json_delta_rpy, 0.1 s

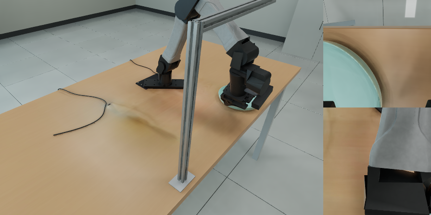R 254 -177 40, 26 30 -92, -63 -67 -39, 34. Camera 11 -913 542, -2 80 -59, 100 3 0

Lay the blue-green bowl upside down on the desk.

{"arm": {"position": {"x": 1.0, "y": -0.1, "z": -2.2}, "grip": 0.48}}
